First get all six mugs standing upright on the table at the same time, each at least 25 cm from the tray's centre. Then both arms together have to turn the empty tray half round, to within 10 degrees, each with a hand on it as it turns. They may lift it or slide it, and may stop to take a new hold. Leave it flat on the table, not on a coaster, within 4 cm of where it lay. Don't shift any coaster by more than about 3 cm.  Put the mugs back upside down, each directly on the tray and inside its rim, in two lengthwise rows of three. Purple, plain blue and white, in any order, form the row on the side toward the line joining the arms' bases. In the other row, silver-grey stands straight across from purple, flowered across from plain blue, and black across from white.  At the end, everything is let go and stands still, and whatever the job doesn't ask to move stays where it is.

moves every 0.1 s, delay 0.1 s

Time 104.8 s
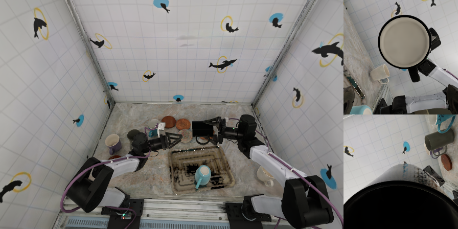C549 R536649359404510528500594467081 L510655349597492521501408461095

R499500497497499501490 L499495497
R499500497497499501490 L499495497
R499500497497499501490 L499495497
R499500497 L499497498
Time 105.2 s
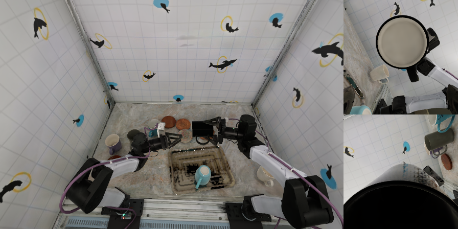C549 R536649359404510528500594466081 L509654348597491521501408460095

R499500497
R499500497
R499500497
R499499497
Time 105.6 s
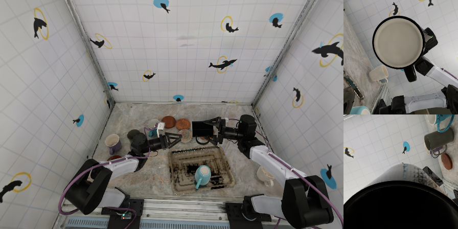C549 R536650359404510528499594465081 L509653348597491521500408460095

R499499497
R499498498
R499498498
R499498498
